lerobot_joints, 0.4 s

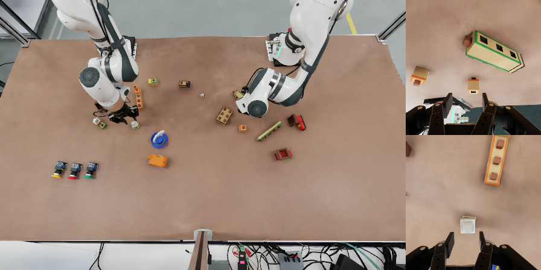R joints 67 13 -44 -143 21 153 162, 442 -364 74, 1 0 -100, -40 92 -1, 46. L joints -31 24 -3 -122 -10 101 -11, 271 286 85, -69 21 -69, -29 -96 0, 54. Camera 826 28 928, -33 -2 -94, 0 100 -2
{"right_j1.pos": 66.7, "right_j2.pos": 13.3, "right_j3.pos": -43.9, "right_j4.pos": -143.1, "right_j5.pos": 21.0, "right_j6.pos": 153.0, "right_j7.pos": 162.4, "right_grip.pos": 52, "left_j1.pos": -31.3, "left_j2.pos": 24.3, "left_j3.pos": -3.5, "left_j4.pos": -121.7, "left_j5.pos": -10.0, "left_j6.pos": 101.0, "left_j7.pos": -10.9, "left_grip.pos": 60}

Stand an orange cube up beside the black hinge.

{"right_j1.pos": 66.7, "right_j2.pos": 13.3, "right_j3.pos": -43.9, "right_j4.pos": -143.1, "right_j5.pos": 21.0, "right_j6.pos": 153.0, "right_j7.pos": 162.4, "right_grip.pos": 51, "left_j1.pos": -32.1, "left_j2.pos": 22.9, "left_j3.pos": -4.3, "left_j4.pos": -126.9, "left_j5.pos": -11.1, "left_j6.pos": 106.4, "left_j7.pos": -11.1, "left_grip.pos": 60}
